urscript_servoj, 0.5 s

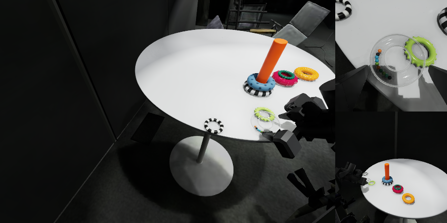R joints 20 108 44 16 11 -3, 410 113 29, 69 4 -72, 25 -95 18, 86. Camera 275 527 407, 63 -29 -72, -43 -90 -1
servoj([0.3464, 1.8797, 0.7747, 0.2794, 0.1934, -0.0549])
rq_move(0)

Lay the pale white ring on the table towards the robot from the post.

servoj([0.3389, 1.9151, 0.7999, 0.2850, 0.1847, -0.0591])
rq_move(40)
